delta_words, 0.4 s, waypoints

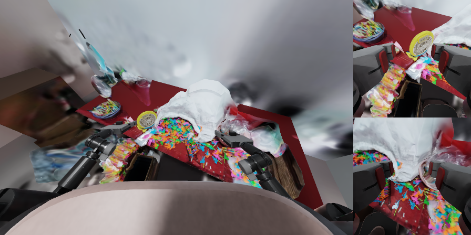R 417 744 451, 1 67 74, 100 -1 0, 106. L -429 738 536, -3 66 75, 100 1 3, 106. Base. Camera 1125, 1 77 63, 100 -2 0

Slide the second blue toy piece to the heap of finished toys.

R tipaway 0 L right 0 tipaway 0 B519501510
